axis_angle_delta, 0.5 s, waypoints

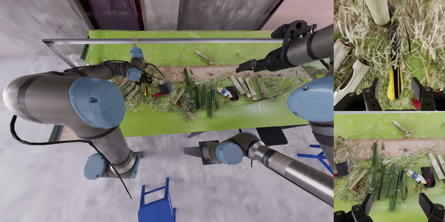R 373 -410 430, 50 -1 -87, 0 -100 1, 88. L 588 138 62, 0 -1 -100, 7 -100 1, 64. Camera 48 15 760, 38 -7 -92, -8 -100 4

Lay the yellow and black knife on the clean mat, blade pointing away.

left position: -0.5 0.0 -4.6; rotation: 0.00 -0.04 1.00 2.8; gripper: 6.3
